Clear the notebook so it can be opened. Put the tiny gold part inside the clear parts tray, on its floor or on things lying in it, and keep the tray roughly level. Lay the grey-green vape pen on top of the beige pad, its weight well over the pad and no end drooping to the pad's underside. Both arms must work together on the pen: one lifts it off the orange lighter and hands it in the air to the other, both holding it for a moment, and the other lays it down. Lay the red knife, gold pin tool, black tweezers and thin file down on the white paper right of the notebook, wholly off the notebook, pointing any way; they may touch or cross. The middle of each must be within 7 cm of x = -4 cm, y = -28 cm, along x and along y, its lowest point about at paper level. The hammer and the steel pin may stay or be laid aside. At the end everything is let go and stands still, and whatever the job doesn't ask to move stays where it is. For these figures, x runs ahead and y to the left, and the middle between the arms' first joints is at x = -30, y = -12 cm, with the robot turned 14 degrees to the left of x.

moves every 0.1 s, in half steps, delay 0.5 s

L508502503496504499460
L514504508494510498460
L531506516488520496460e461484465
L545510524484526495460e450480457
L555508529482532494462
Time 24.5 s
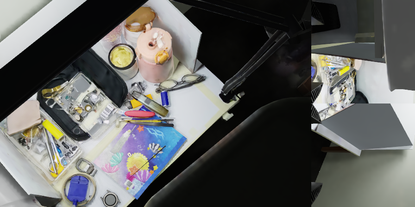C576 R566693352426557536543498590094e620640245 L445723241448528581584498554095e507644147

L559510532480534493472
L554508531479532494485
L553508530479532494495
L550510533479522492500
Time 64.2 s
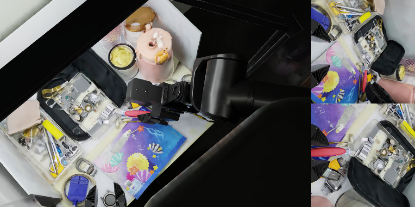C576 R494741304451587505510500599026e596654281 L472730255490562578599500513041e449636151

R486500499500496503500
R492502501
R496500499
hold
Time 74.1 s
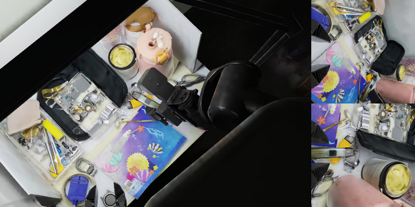C576 R502740309459587527555500584035e597656267 L472730255490562578599500513041e449636151

R487520508500494500500e493500530
R493518510
R499516504
R502516501
R502516501
R499512502
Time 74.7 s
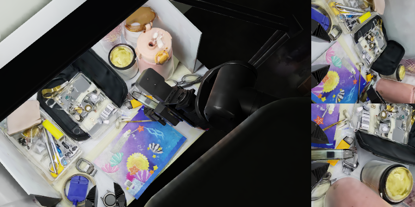C576 R500743310459588525553501585035e596656268 L472730255490562578599500513041e449636151

R499508502e502498517
R499504502e504498515
R502502504
R500500500502500501465
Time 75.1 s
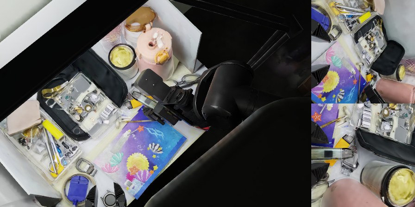C576 R500746310459588525553500585035e595656271 L472730255490562578599500513041e449636151

R499500502502500501465
R503500500500500500475
R503500500500500500477
R503494500500500500477
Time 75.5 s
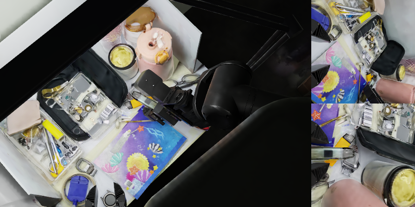C576 R500747310459588525553500585035e595656273 L472730255490562578599500513041e449636151

R504486498500500500477e510496513
R503472500e513494512
R500462500
R498466499
R500476500
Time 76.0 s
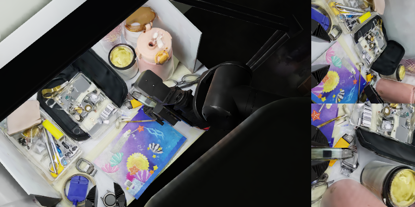C576 R500747310459588525553500585024e596656273 L472730255490562578599500513041e449636151

R499486502
R498492503
R499496502
hold
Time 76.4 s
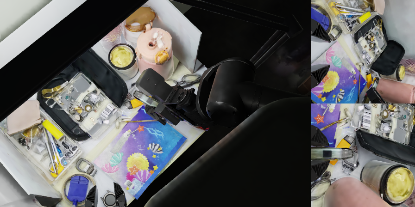C576 R501742310459588525553500585024e598655274 L472730255490562578599500513041e449636151

hold
R498498503
hold
hold
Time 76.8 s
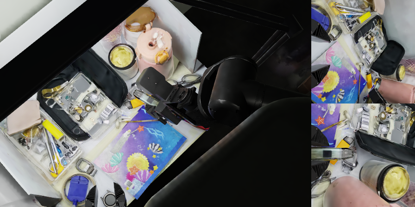C576 R501740310459587526553500585024e599654274 L472730255490562578599500513041e449635151

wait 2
R498498496503494500490 L502498501500504503500
R499498492504490501490 L504498501502506504500
R496494479509480502490 L509498502504512508500
R497492470513472502490 L512498501506516509500
R497490460515466504490 L515496504506520512500
R497490460515464504490 L515496504506524515500
R499492459515464504490 L516496502508524516500
R496490462518464503490 L516496502508524516500
R497492460518464503490 L519496502506524515500
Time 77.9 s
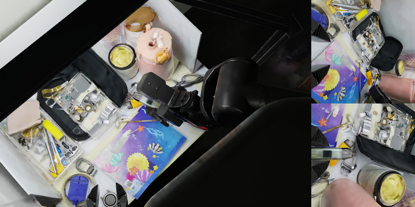C576 R501739307454585525541495591024e602653277 L474730255493559580600504506041e448635151

R496490459515464504490 L515496504506524515500
R497492460515464504490 L516496502508526516500
R496490462516464505490 L516496502508524516500
R499492462515464504490 L516498502506524515500
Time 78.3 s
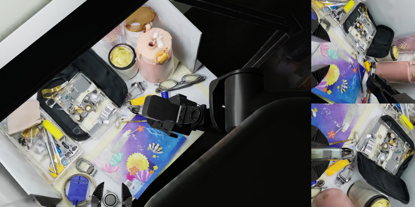C576 R501737301447582523520486597024e607649283 L477729256500555584599514491041e447635152

R497490460515464504490 L518496503508524513500
R496490462518466503490e504490515 L515496504508524516500
R497490460516466502490e502492514 L516496502508524516500
R499492459515466504490 L515496504508524516500
